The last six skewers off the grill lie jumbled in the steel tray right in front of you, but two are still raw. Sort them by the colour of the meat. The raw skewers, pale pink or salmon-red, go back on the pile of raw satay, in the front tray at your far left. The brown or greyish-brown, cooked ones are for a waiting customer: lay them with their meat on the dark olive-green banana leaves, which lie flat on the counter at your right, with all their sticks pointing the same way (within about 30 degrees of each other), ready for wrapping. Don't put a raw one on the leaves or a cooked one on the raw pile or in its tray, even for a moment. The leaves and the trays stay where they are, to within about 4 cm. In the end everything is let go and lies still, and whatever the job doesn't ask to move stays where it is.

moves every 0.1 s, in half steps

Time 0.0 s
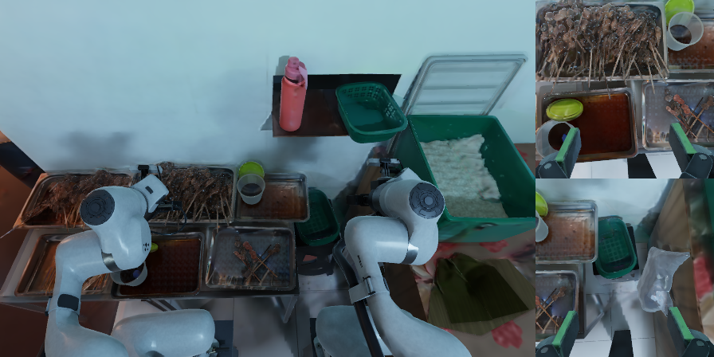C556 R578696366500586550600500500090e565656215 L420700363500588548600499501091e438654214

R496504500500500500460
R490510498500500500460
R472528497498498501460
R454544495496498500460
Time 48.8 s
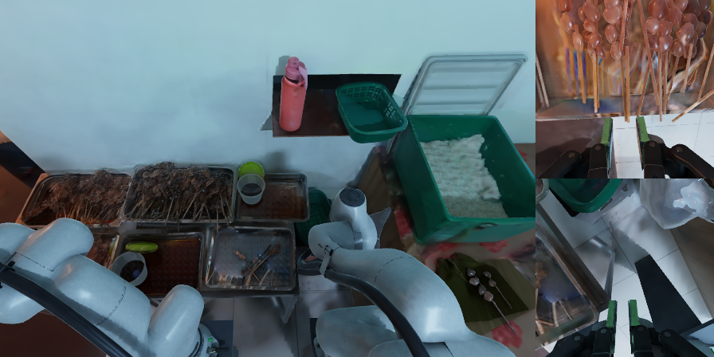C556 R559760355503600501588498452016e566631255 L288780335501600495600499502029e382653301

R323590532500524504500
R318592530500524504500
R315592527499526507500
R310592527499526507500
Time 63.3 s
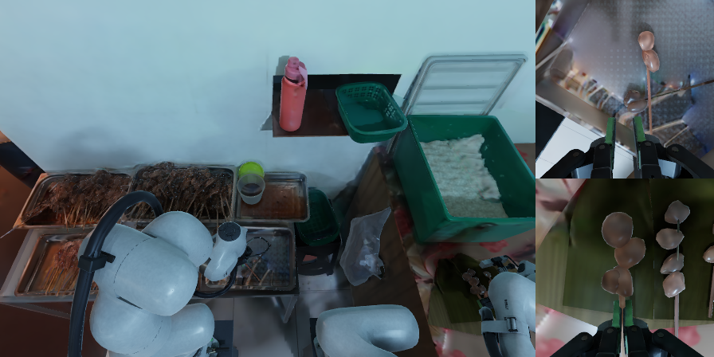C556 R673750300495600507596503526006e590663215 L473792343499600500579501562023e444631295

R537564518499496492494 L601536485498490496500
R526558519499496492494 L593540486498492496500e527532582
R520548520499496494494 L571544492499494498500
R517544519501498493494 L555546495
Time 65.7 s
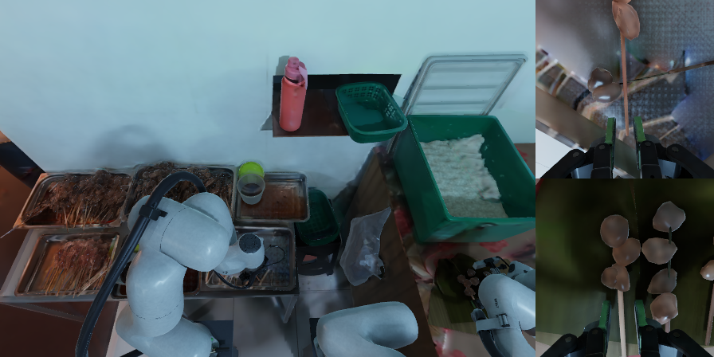C556 R678759303499600506596499528028e595661218 L488809340500600500575500566023e456642317

R495400498 L507550501
R493382494 L505542502
R495386494 L506532504
R494396492501496506500 L504526505
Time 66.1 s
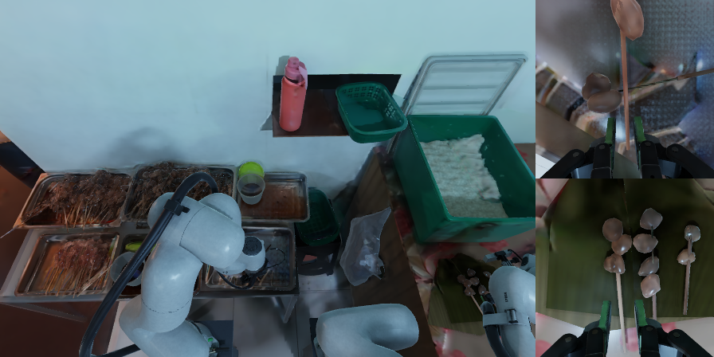C556 R678745303501600506597497526028e591659218 L488814339500600499575501566023e463647320

R492422493501496506500 L503518503
R492440493501494506500 L503510503
R490460492501494506500 L503504501
R490474492501494508500 L503500503
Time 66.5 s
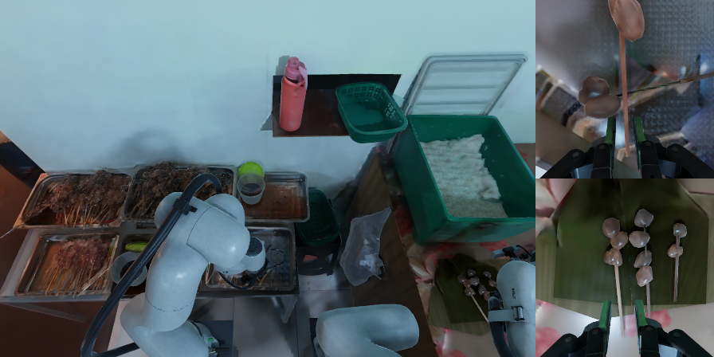C556 R679738303502600506597497525028e590658218 L488816340500600499575501566023e465649321

R488480492501494508500 L503500501
R488482492501494508500 L503498501
R490482493501494508500
R490482493501494508500
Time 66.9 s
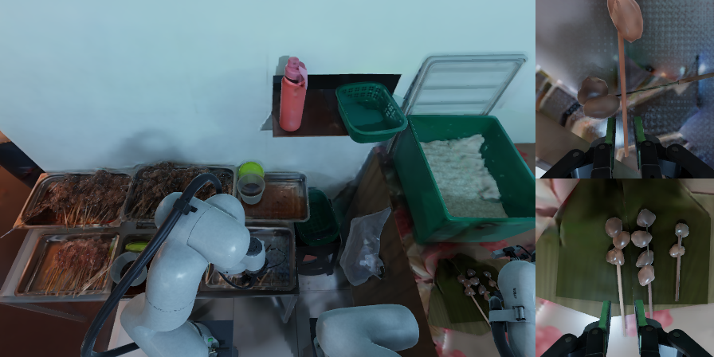C556 R678737303500600506597498526028e589658218 L488816340500600499575501566023e465649321

R493484494501494506500
R496488495
R497494499
hold
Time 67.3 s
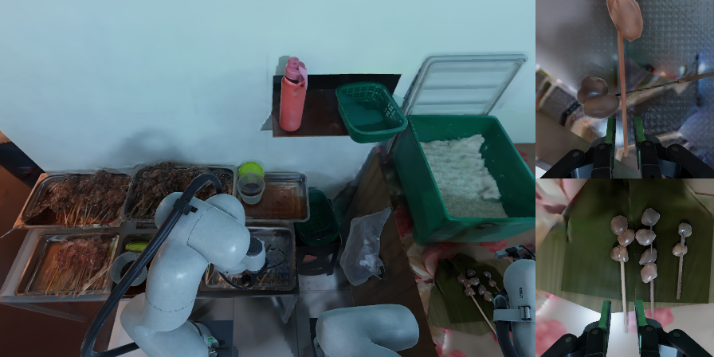C556 R677735302498600506596500528028e589658219 L488816340500600499575501566023e465649321

hold
hold
hold
L500500500500500500478
L500500500500500500478
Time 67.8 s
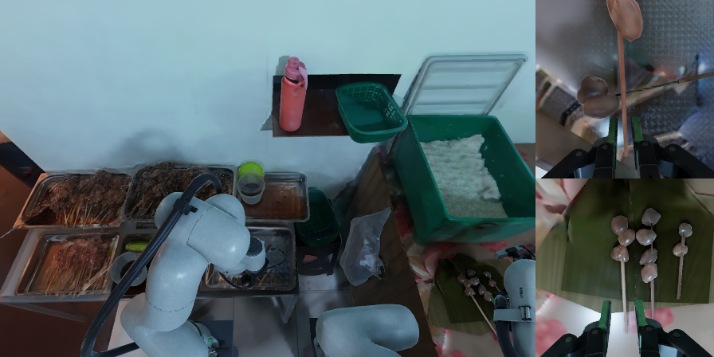C556 R677735302498600506596500528028e589658219 L488816340500600499575501566014e465649321

L500500500500500500482
L500500500500500500492
L500500500500500500494
L500500500500500500494
L500500500500500500494
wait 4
L500488500
L500476500
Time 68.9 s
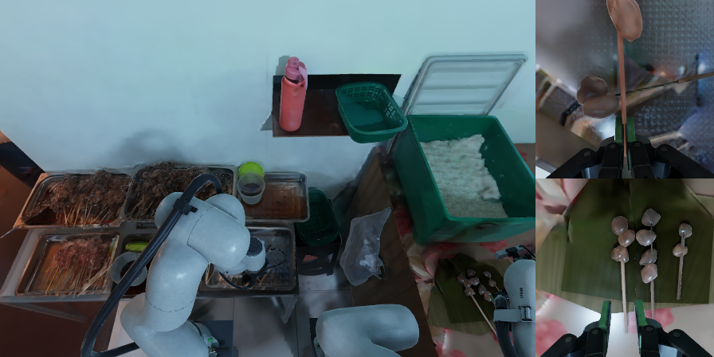C556 R677735302498600506596500528028e589658218 L488816340500600499575500566007e464649321

L500432500
L496390502
L483352506
L464330508504502505494
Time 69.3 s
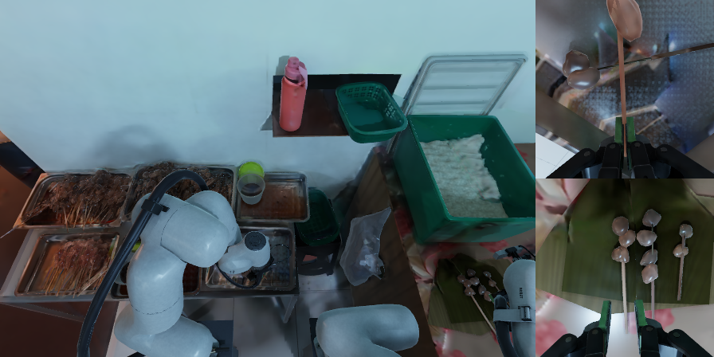C556 R677736302498600506596500528028e589658218 L495806341505600498573498568007e454642317

L447366500504504509494e434400317
L438364489503506512494e491414254
L439360482504508514494
L448390482503508512494e524458258
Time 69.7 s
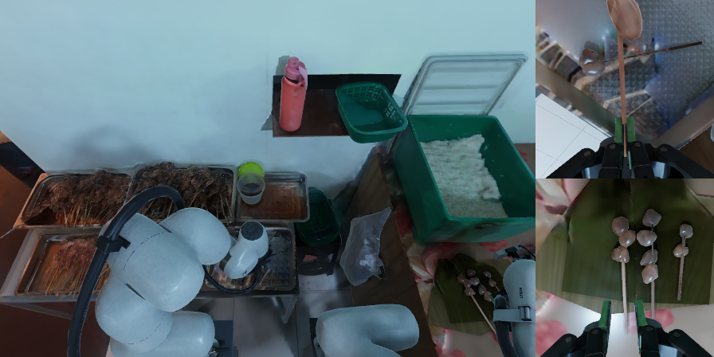C556 R677736302498600506596500528028e589658218 L493790342504600498573499569007e447631296

L458414484504508509494e519474305
L466440487505508506494
L465470490503506507494
L470490487498504505494
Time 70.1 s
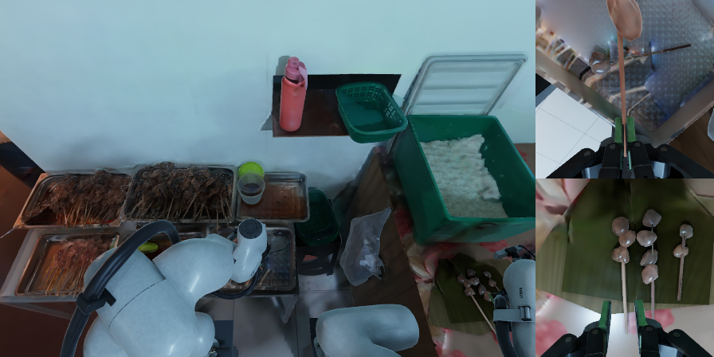C556 R677736302498600506596500528028e589658218 L491780342502600502574498567007e449629277

L476498487495504504494
L480500485495504502494
L484498490
L487496495
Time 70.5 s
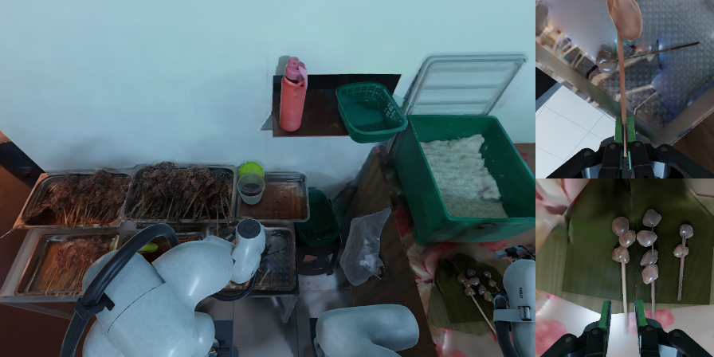C556 R677736302498600506596501528028e589658218 L489781340501600499575500566007e449629276

L491496500
L495496502
hold
hold
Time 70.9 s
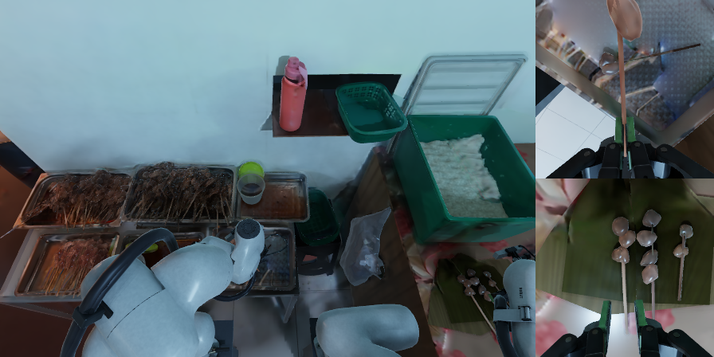C556 R677736302498600506596501528028e589658218 L488780340500600500575500566007e449629274

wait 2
L503502501
L503502501
L503502501
L504502498
L504502498
L504502498
R493496503500500500494 L495502502
R484490507500500500494 L485502507
R463480515500502500495 L463500515
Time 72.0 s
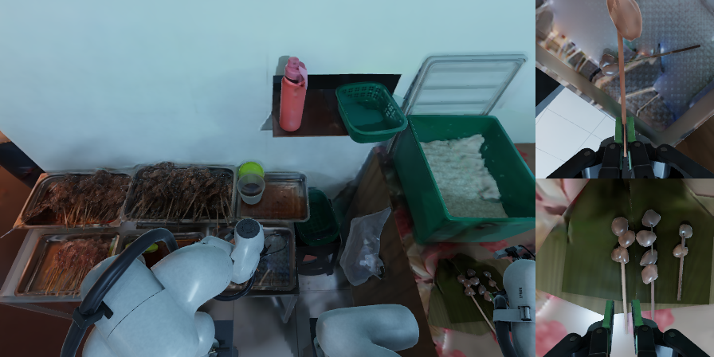C556 R677735303498600506596500528022e589658218 L487780340500600500575500566007e449629274

R445470523 L442498522500502500494
R407454533500508500500 L402494531499508498494
R375442539498514501500 L371490539499512498494
R347430545499520503500 L339488542499516498494
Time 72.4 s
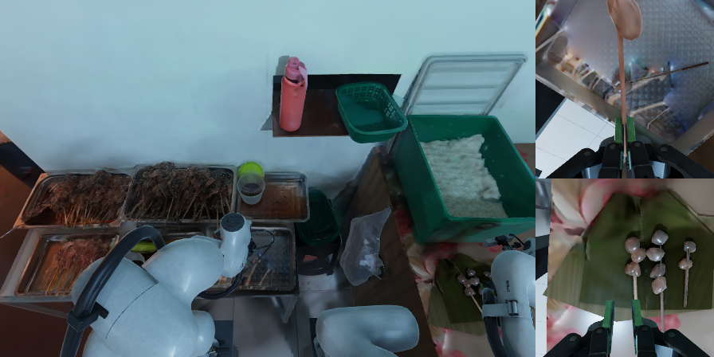C556 R667729310500600507597499524022e586658217 L474780345501600498578500563007e447628275

R329426549497524503500 L323486541497518499494
R323428554497526503500 L313486533497520499494
R320432558497528503500 L309486525497524499494
R322448568497528503500 L307488515497524499494
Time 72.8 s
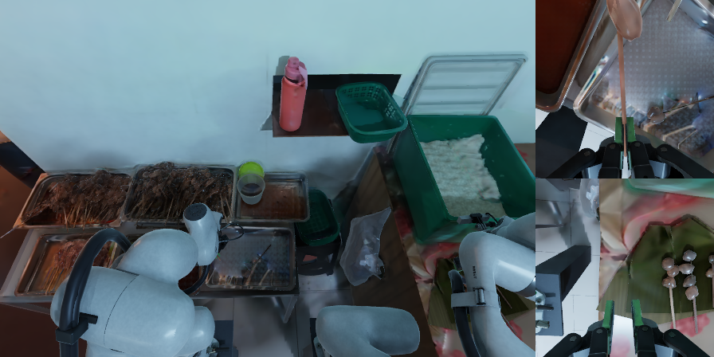C556 R643716321501600507599498512022e577656216 L447779351503600497583499556007e443628276

R324462576495528504500 L308488508496524500494
R332500585495528504500 L310490498496524500494
R337532592493528503500 L311490496496524500494
R345570595493528503500 L313490491496524500494
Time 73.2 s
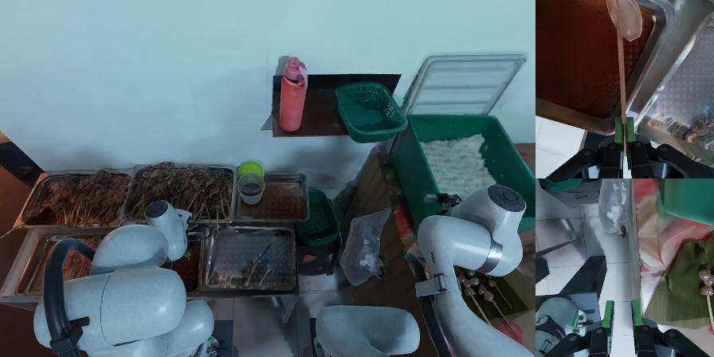C556 R619713334502600507600498498022e574653218 L419777351503600496589499546007e438627277

R349596597493528503500 L312492489493526499494
R351616588491528504500 L312496482492526497494
R351624579491528504500 L311498481490524498494
R348626567491528504500 L310502479490524498494
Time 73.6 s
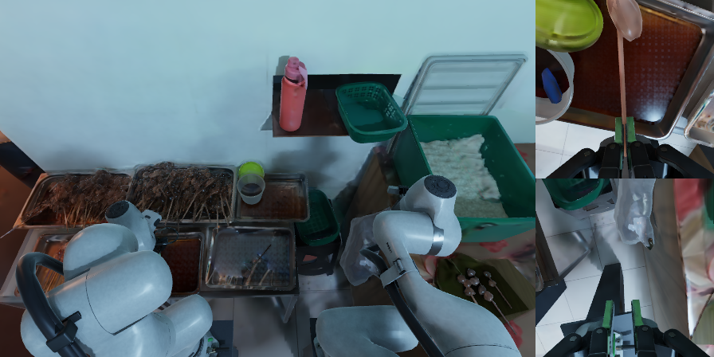C556 R598726348502600506599499485022e576647226 L391774348503600495593499536007e432627280

R347626559493528503500 L309502477488524499494
R344626549493528503500 L308506475488524499494
R344628543491530504500 L307510476488524497494
R341628537491530504500 L304518475488526497494
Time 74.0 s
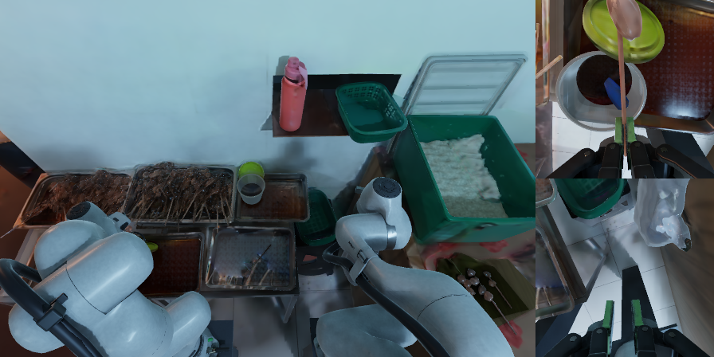C556 R574742356502600506596500472022e576638239 L364772345502600493597499525007e423629286

R341628533490530502500 L301528474488526497494
R340630529490530502500 L302542470487526500494
R340632525488530503500 L303556467487524500494
R340634520488530503500 L309572462486524498494
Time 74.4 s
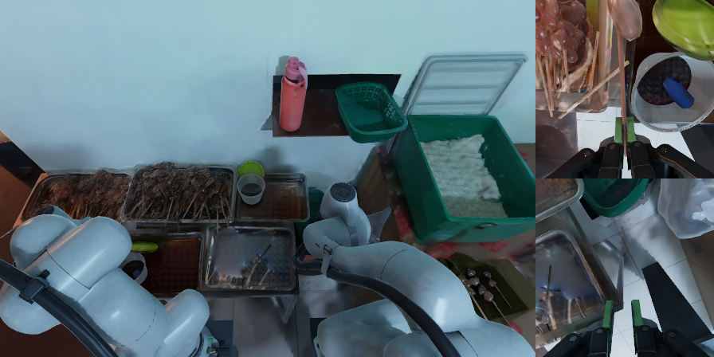C556 R550757361501600506591502459022e572630259 L337775341501600491599500514007e410634294

R342634519487530501500 L312582458486524498494
R340634520487530501500 L331590458486522498494
R338636521487532501500 L350594461488518497494
R336640517487532501500 L381594466490512498494
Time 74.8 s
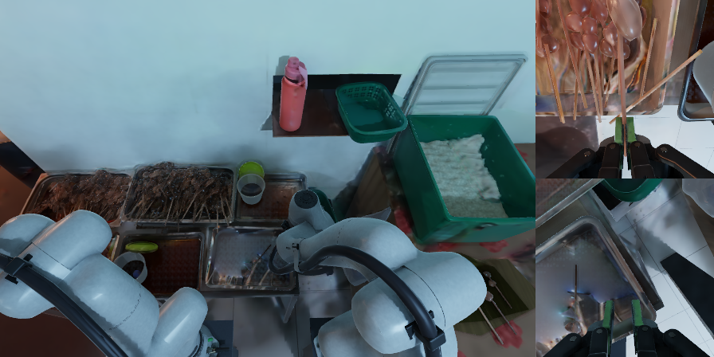C556 R527771363501600505585502448022e562628282 L314784335501599487600500505007e395643302

R337644515487532501500 L402590472491508500494e419582550
R356640511489526501500 L430584481493506499494e436572542
R372634508489520501500 L447580489496504500494
R402620507491512500500 L464572494
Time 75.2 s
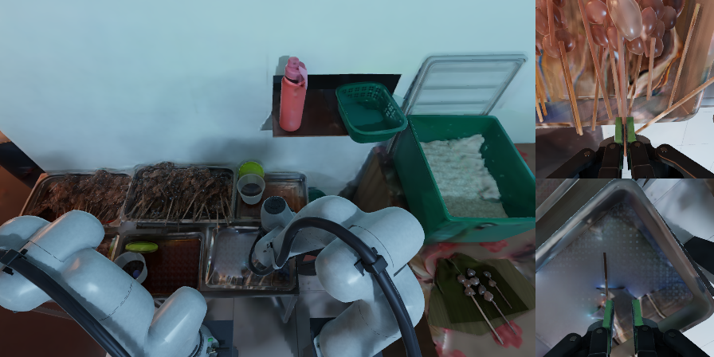C556 R505786365500600503579502439022e549633303 L306794332502599485600498503007e386652306

R423608504493508499500 L473566495
R449594504495506498500 L478558495
R468584502495504498500 L481552493
R487564501495504498500 L482540495
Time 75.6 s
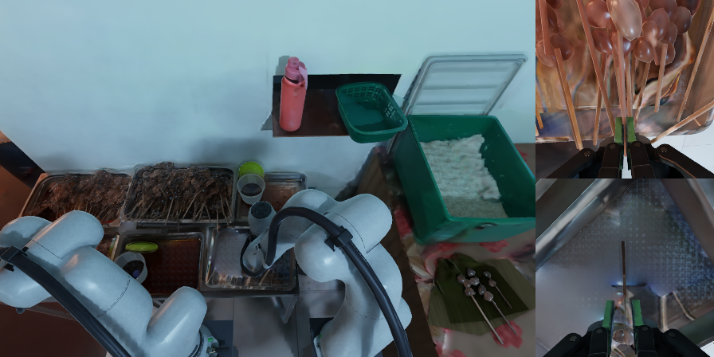C556 R495797365499600501578501438022e540640313 L305801332502599484600498503007e383656308

R500546500 L484530494
R507532501 L484522494
R510524498 L486518493
R509522496 L486518493
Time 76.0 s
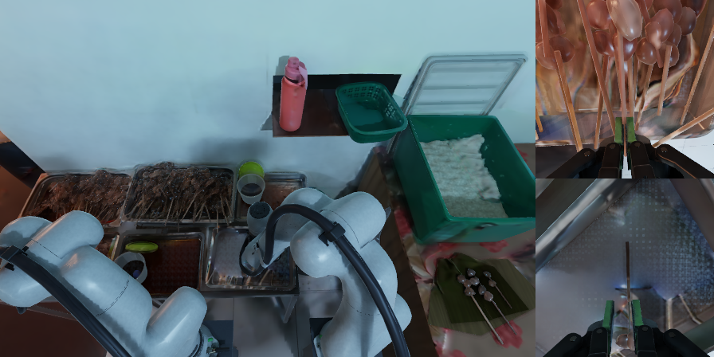C556 R494799366500600501578501437022e539642316 L304802332502599484600498503007e382657309

R510522493 L488518492
R510522493 L490516493
R507516497 L493512494
R502510499 L495506498
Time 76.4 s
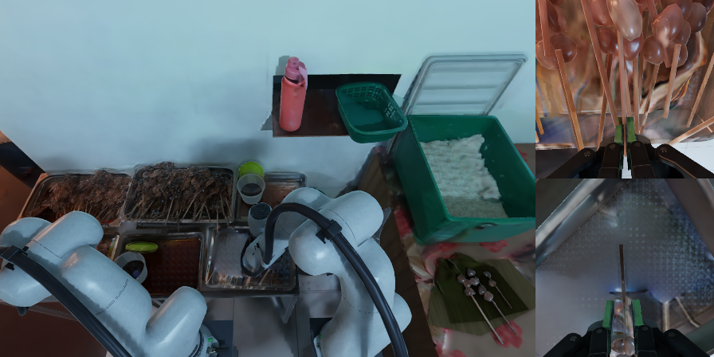C556 R496801365501600500577499437022e538643317 L303804331501599484600499502007e381658309

hold
hold
R498496501
R500496500
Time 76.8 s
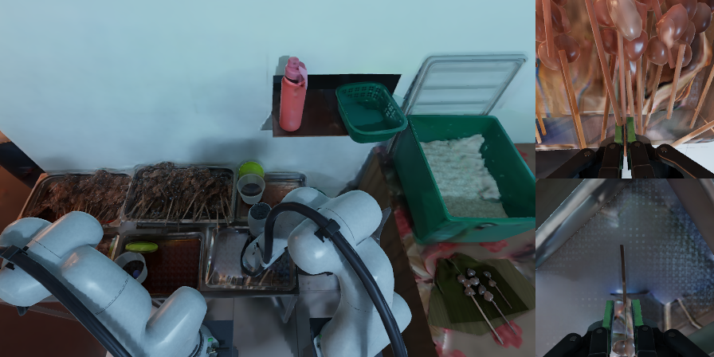C556 R495802365500600500577499436022e537643318 L302804332501599484600500502007e381659309

L504498500
L504498500
L504498500
L504498500
L504498500
L504498498
L504498498
L504498498
L504498498
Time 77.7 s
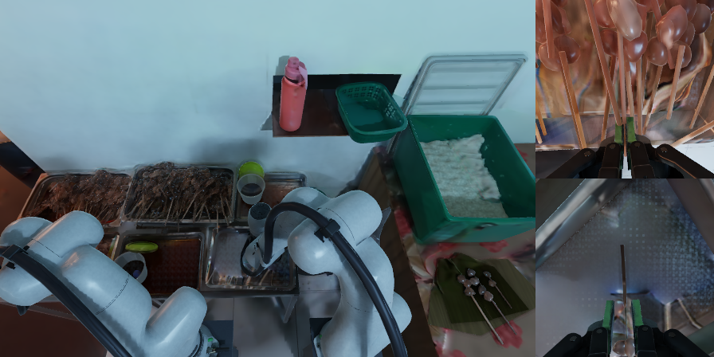C556 R495802365500600500577499436022e537643318 L302804332501599484600500502007e381659310

R504514498 L504498498500500500522
R504530498 L504496498500500500522
R504548498 L504490498500500500520
R504564498 L504482498500500500510
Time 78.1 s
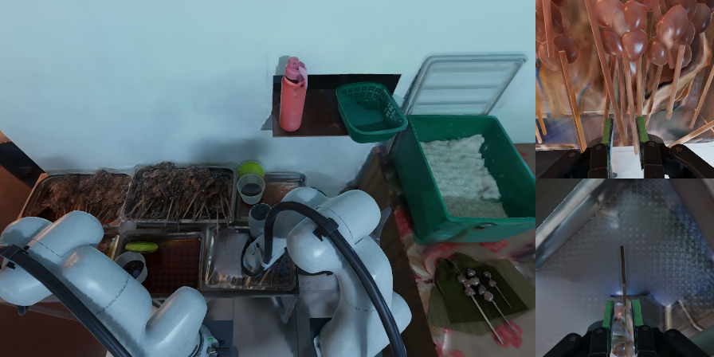C556 R496804365500600500577500436022e537644319 L302804332501599484600500502028e381658310

R504570498 L504456498
R500568500 L505430498
R495558504 L507400497
R494550507 L511380495
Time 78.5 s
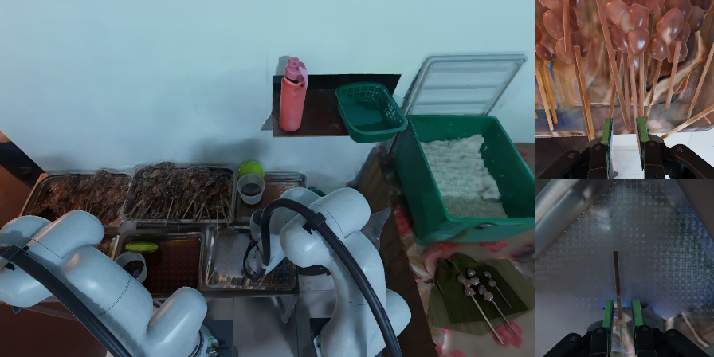C556 R497811364500600499577499436022e533649323 L301796332500599485600501502029e384655308

R495540509 L515382493
R495536509 L516394493
R497528508 L517422490
R497522508 L515446489
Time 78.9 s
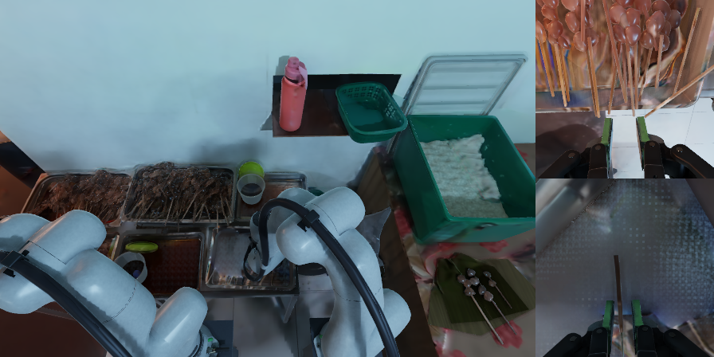C556 R496814364500600499577499436022e532651325 L301782333500599486600500503029e390648304

R497518508 L512470488
R497514508 L509484487
R496514506 L507492486495502498500
R497514503 L505494487495502498500
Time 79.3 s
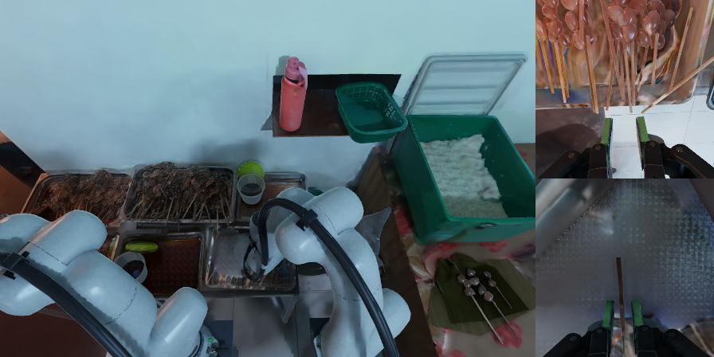C556 R496815365500600499577499436022e531652325 L302780333500599486600500503029e391646303

R499510503 L503492488
R498506501 L504492489
R501502502 L502492490
L499492494
